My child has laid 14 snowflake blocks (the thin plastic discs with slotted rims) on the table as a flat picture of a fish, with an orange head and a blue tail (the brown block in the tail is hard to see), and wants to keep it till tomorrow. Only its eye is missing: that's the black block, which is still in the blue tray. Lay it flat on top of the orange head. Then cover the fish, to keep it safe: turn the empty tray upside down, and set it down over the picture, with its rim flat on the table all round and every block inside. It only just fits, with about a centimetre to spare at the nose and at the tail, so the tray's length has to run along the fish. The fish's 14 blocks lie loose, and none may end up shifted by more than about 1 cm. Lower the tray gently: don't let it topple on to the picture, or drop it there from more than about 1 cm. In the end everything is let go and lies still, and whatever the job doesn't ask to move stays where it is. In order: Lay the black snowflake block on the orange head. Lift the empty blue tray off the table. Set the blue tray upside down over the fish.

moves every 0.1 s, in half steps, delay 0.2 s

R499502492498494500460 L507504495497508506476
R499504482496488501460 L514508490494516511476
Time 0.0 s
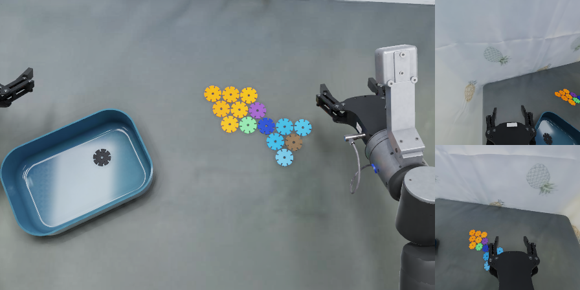C576 R557678319486560579599502516064e575667193 L425672323523558578595503470067e420663196

R505506472492484501462 L517514483491526517485
R506508466490482500481 L520516479488530520500
R508508467490482500492 L520518479488530522500
R506510466490480500500 L522518479488532522500
R506508466490480498500 L522518479488532522500
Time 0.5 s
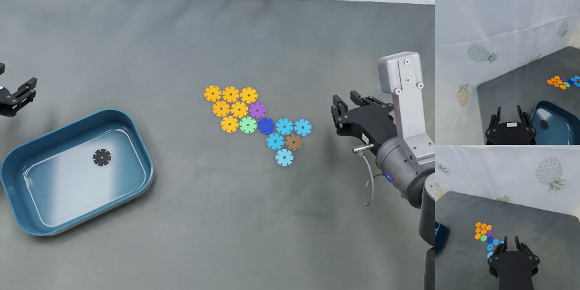C576 R556679313474564572595506529021e583664191 L430675319530567568586512451048e410658197

R508510467490482498500 L519516481488530522500
R506510465490480500500e567458489 L519514481488530520500
R508510465490480500500e571452490 L519514481488532520500
R512512466490480498500 L519514481488532522500
R508512467490480500500 L519514483490532523500
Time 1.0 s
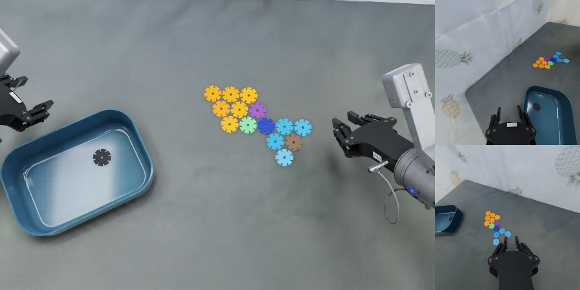C576 R556680304460569560588511546021e597656189 L436679314534579551565519427048e397648203

R506512466490482500500 L521514483490532521500
R506510466490482498500 L519514481488530520500
R506510466490480500500e551446501 L519514481488530520500e466442547
R506510466492480501500e552442503 L519512483490532521500e469440550
R508514465490480498500 L515512484490532523500
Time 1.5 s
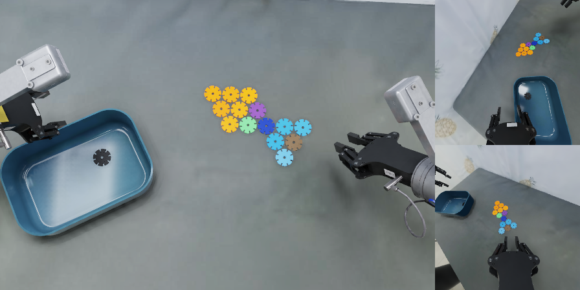C576 R555682295449573546578517560021e609646189 L443683308531589533538520410048e389638212

R504512462488478500500 L519512483490530523500
R506510465490480500500 L523512484490530521500
R506512466490480500500 L525512484489532518500e503470555
R504508478494488499500 L525512484489532518500e500460559
R503504494 L517510485490530523500
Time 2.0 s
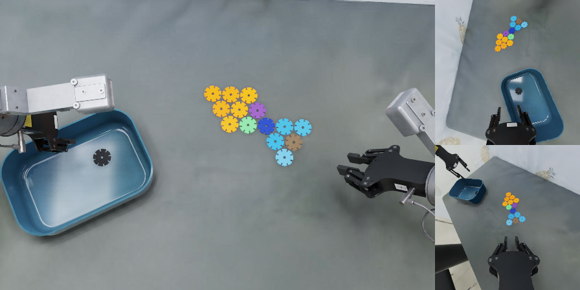C576 R556684286441576528565524572021e618635190 L448688302520597514505514401048e387627226

L516508487492528521500
L516506491493526515500
L514506492494520513500
Re508488503 L507502497497510508500
Re508488503 L507502497497508506500
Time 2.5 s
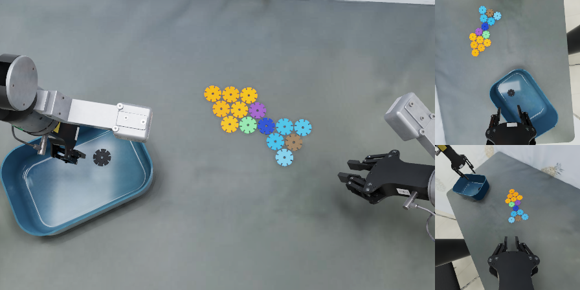C576 R556684286441576528565523573021e619633191 L452690299508600505483506402048e388619237

L505504495497510508500e506474523
L509504493497514508500
L509504495497514508500
L509506493494512509500e513472531
L505502497497508506500e508472524
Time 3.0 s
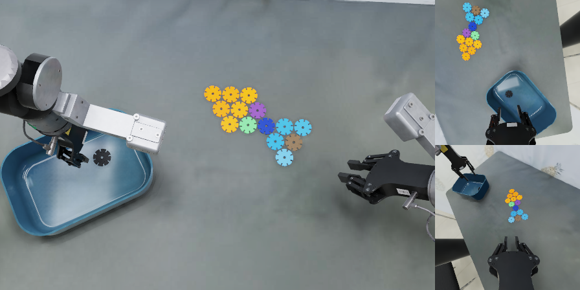C576 R556685286441576528565523573021e620632191 L454691297502600501473502404048e390614243

L499498504
hold
hold
hold
hold
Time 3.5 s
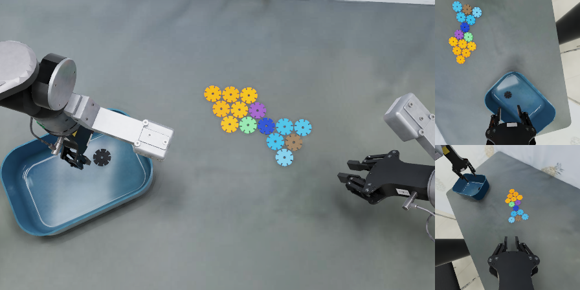C576 R556685286441576528565523573021e620632191 L455692297500600500470500405048e392611247

L500520502
L502540502
L500556498
L501556496e512500514
L501550496e511494516
L498526502
L500520500
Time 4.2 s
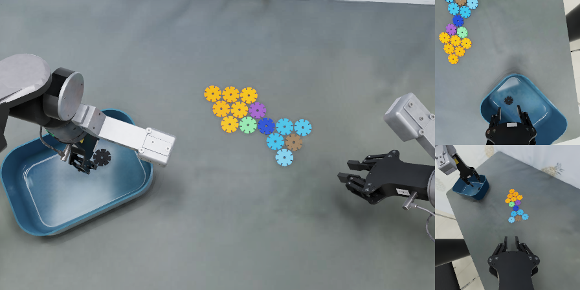C576 R556685286441576528565523573021e620632191 L455703297500600500470500405048e393613248

L502522500
L500526498
L500522498e508492512
L500518498e508488512
L498512502
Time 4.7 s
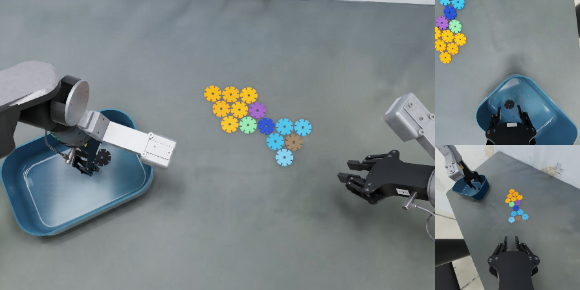C576 R556685286441576528565523573021e620632191 L455709297501600499470500404048e394613249

L500512502
L502514500
L502514498
L502508498
hold
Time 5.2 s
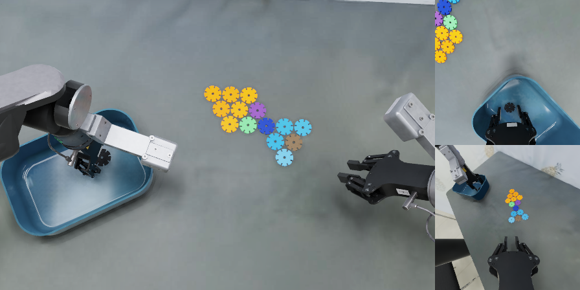C576 R556685286441576528565523573021e620632191 L455711297500600500470500405048e395612250

hold
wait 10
L500504498500500500475
L500504498500500500475
L500502498500500500484
L500502500500500502493
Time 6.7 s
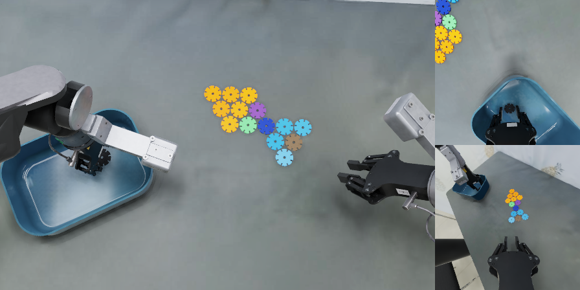C576 R556685286441576528565523573021e620632191 L455712297500600500470500405030e395613250

L500502500500500502493
L500502498500500500493
L498474498
L498446498
L501412504
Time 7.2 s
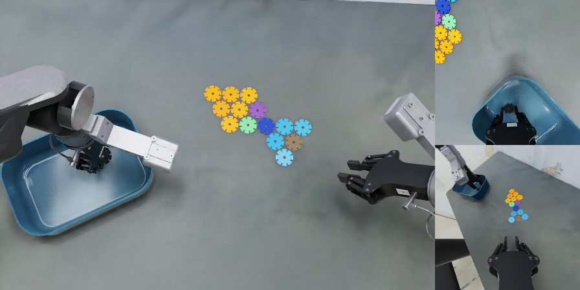C576 R556685286441576528565523573021e620632191 L455711296499600499470499405030e395611251

L505394507
L535410522502504498490
L561432535503508496490e535458545
L573466537501508496490e549466555
L564490539502508498490
